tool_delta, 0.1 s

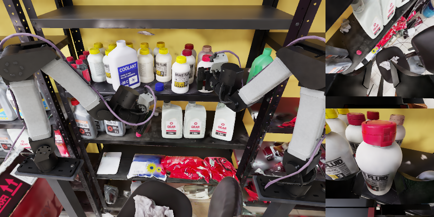R 187 401 776, -22 -2 98, 98 -5 22, 74. L -77 550 631, 59 58 55, 63 10 -77, 50. Camera 460, -1 59 81, 100 1 0

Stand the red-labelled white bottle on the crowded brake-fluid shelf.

R518495508503510504459 L487479526520506486499
